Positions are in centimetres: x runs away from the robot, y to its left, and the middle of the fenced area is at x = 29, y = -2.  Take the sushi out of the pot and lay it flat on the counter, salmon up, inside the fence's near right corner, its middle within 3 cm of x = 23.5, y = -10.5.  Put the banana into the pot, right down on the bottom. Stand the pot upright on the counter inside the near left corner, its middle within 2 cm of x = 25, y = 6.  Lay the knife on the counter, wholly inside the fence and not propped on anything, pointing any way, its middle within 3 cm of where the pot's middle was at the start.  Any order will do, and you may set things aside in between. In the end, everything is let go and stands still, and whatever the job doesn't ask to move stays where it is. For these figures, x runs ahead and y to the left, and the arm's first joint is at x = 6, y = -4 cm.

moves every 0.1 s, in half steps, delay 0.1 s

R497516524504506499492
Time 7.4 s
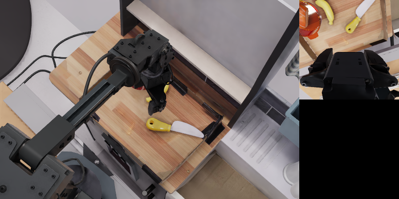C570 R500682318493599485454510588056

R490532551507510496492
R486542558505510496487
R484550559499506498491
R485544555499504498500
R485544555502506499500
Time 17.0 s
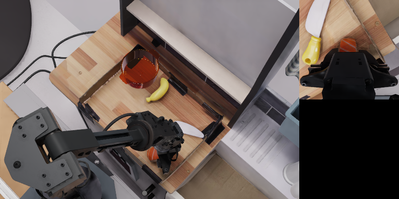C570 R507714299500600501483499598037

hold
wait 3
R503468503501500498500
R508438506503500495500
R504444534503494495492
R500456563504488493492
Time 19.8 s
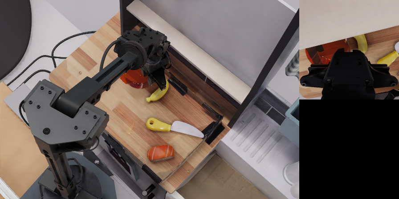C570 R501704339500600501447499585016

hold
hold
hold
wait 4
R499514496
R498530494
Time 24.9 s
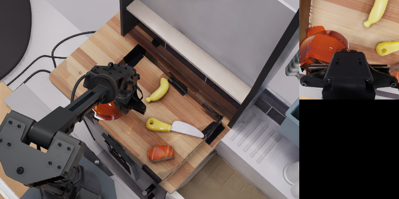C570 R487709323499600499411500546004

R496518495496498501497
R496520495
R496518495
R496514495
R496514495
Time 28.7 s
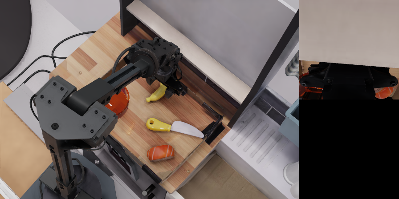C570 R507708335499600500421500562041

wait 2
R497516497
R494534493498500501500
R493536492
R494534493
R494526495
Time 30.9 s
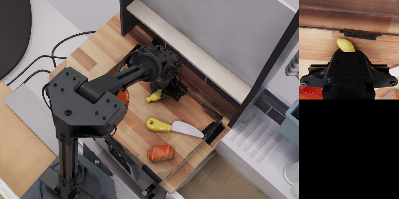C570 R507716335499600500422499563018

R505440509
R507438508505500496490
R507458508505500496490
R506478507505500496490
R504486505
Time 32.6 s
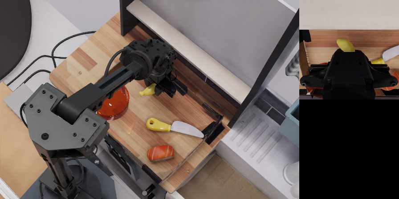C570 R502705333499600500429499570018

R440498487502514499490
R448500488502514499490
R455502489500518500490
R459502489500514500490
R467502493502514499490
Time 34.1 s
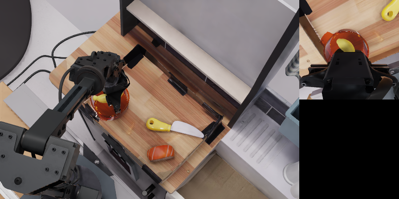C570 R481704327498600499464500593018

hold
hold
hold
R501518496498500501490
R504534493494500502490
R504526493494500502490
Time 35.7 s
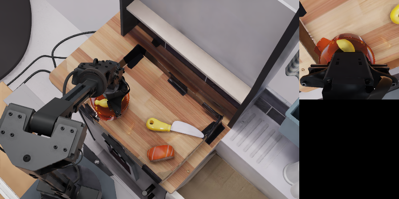C570 R481713327500600502464498593018

R498516494
R498512494
R499510496496500501514
R499510496496500501509
R501508496
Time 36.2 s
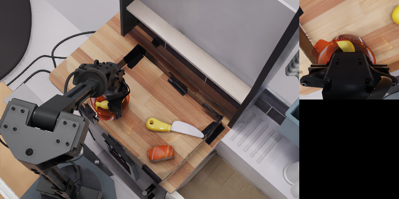C570 R481714327500600502464498593024

R500508494
R499506496
R499504498
hold
hold
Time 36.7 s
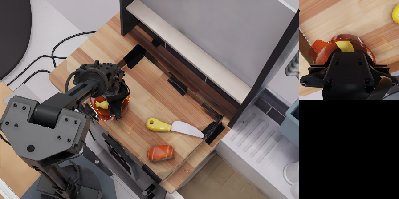C570 R481715327499600500464500593027

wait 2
R501468504
R503436510504500499500
R520426502506508498513
R537416497510516497513
R556450483506526498507
R568482475503530497500
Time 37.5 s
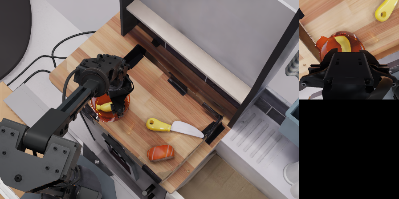C570 R484704325498600498470501596039

R561496473499528498500
R561494473500530500500
R565494472500532500500
R553494476499526498500
R544496480501526498500
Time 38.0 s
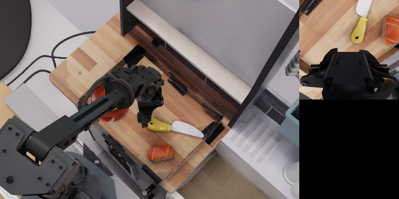C570 R499702319499600501495499600039

R538500482500528500500
R537502485499528498500
R526508488499522498500
R514514490498516501500
R510514491498512501500
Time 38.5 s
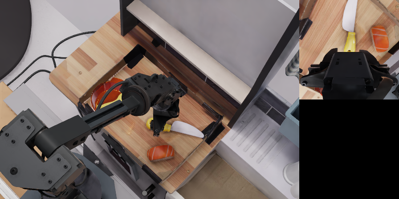C570 R506703315499600501513499599039

R508512491498510501500
R507512494500506500500
R503514497
R501516496
R501510496
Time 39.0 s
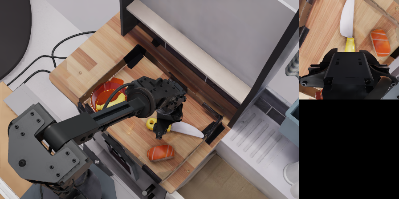C570 R508707315499600501518499598039

R499504498
hold
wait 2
R501512498
R501526498
R499530498
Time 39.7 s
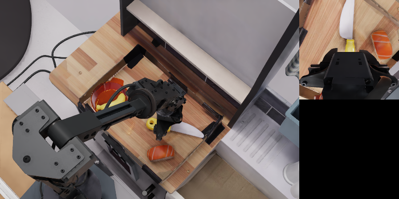C570 R508709314500600501519499598039

R499528496
R499522498
R499518498
R499510498
R499504498
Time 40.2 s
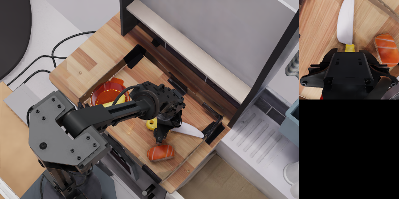C570 R508715314499600501519499598039

R500500500500500500492
R500500500498500501492
R500500500498502501484
R500500500500500500484
R500500500500498500484
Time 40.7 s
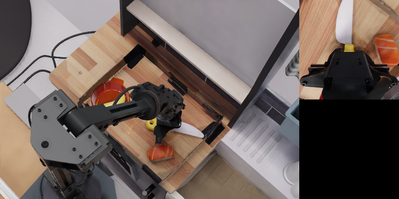C570 R508715314499600500519500598024

R502500501499500498486
R500500500500502500492
R500500500500500500492
R503476503501500498492
R507450508503500497490
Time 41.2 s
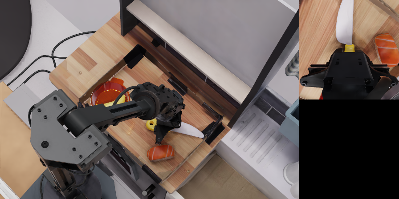C570 R508715314498600500519500598022

R506442507
R509440508507500494490
R506462505505500494490
R506482505503500495490
R502490501
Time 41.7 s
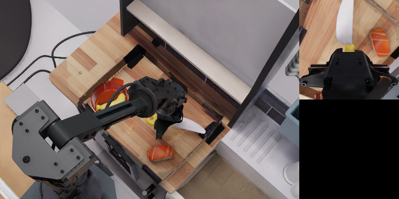C570 R508707314497600500519501598022

R502490501
R504492501
R504492501
R502492501
R502496501
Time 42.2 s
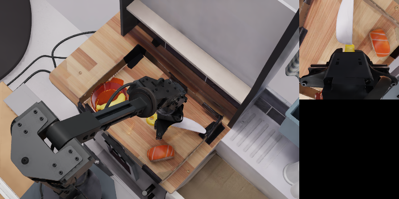C570 R508707314498600500519500598022

hold
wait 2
R491484517500502500490
R481468533
R474480552500504500490
R467498564498508501490
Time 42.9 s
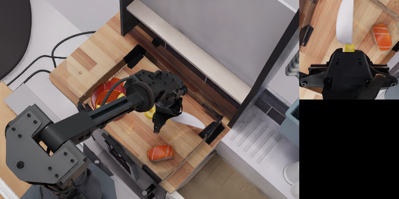C570 R507703317498600500523501597022

R466508560497506503490
R466510560497506503490
R465514563495508504490
R464512561496506501490
R465520558496506501490
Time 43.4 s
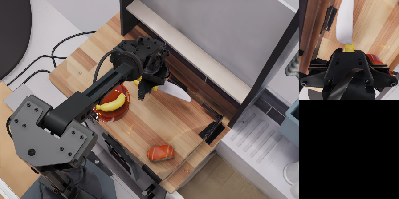C570 R500700334500600503535497594022

R467526558497508503490
R473526544497506503490
R480538525496504501490
R487548512496506501490
R490546507495504504490
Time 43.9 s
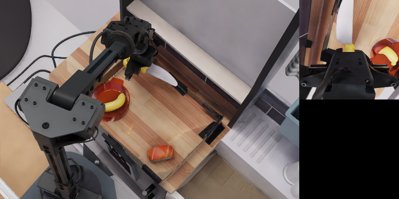C570 R495704345500600502542498591022

R492540500495502504490
R494536495
R494532493
R492530494
R493524496
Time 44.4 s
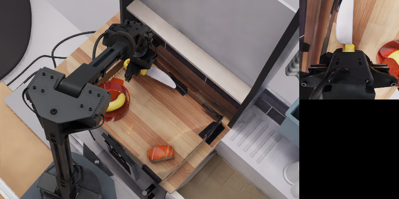C570 R495710346500600502543498590022

R494522495
R494526495
R494528495
R494522493495500504490
R494516493
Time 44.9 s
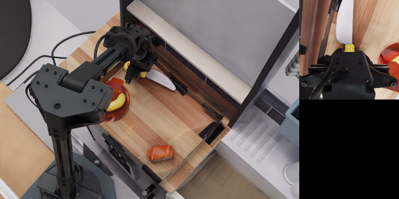C570 R495713346500600502543498590022

R494514495
R495514497497500503514
R494514495497500503514
R494514495497500503509
R497508497
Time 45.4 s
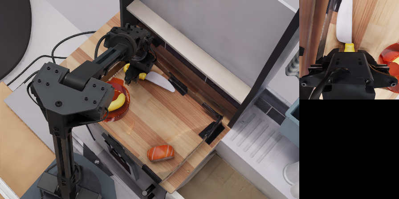C570 R494714346499600501544499590034

R498506499
R498504499
hold
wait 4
R501468504501500498500
R503434510505500496500
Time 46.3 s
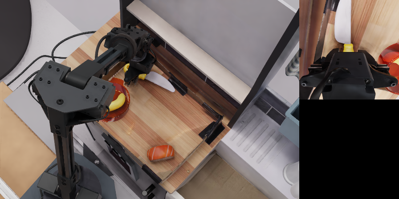C570 R494715345498600500544501590034

R503408510506500498500
R503390510508500498500
R502400506507500496500
R501414502507500496500
R502448501507500496500
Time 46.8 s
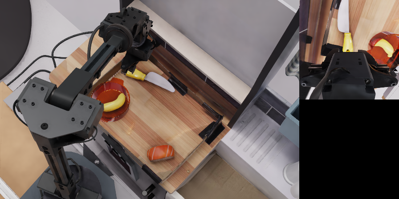C570 R493698345497600498543503590034

R502474501505500496500
R502486501
R502488501
R502488501
R504488501
R502490499
R502494499
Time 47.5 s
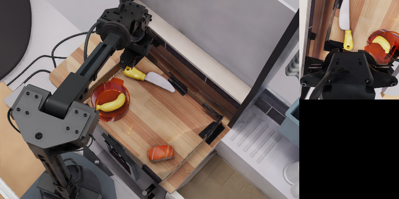C570 R493694345498600500543501590034

hold
hold
hold
hold
hold
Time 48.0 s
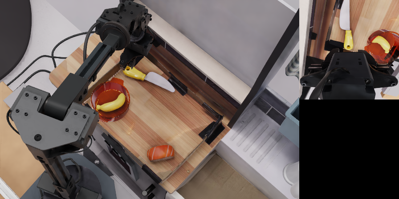C570 R493693345498600500543501590034

hold
hold
hold
hold
hold
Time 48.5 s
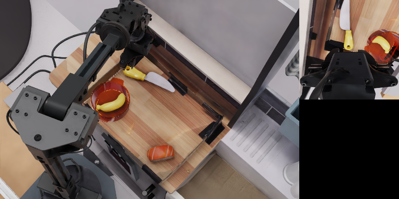C570 R493693345498600500543500590034

hold
hold
hold
hold
hold
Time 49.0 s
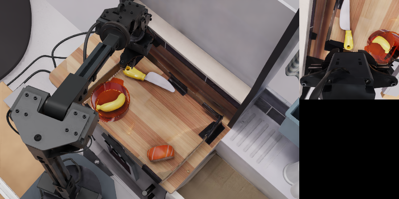C570 R493693345498600500543500590034

done
